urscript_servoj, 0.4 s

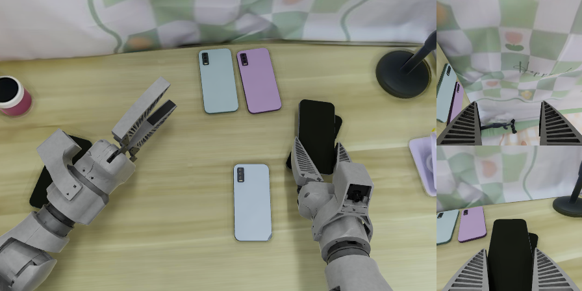R joints -95 -26 -10 -143 49 -44 -50, 487 -197 54, 83 -5 -55, -11 -99 -7, 71. L joints 85 2 -17 -105 -93 56 -7, 542 80 160, 76 -65 9, -10 1 99, 94. Camera 255 13 773, 31 -3 -95, -2 -100 3
servoj([-1.6657, -0.4592, -0.1810, -2.5043, 0.8622, -0.7593, -0.8702]) # right
rq_move(103) # right
servoj([1.4752, 0.0408, -0.3014, -1.8239, -1.6195, 0.9757, -0.1305]) # left
rq_move(54) # left

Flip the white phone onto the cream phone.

servoj([-1.6526, -0.4354, -0.2160, -2.4655, 0.7726, -0.7894, -0.8619]) # right
rq_move(146) # right
rq_move(51) # left
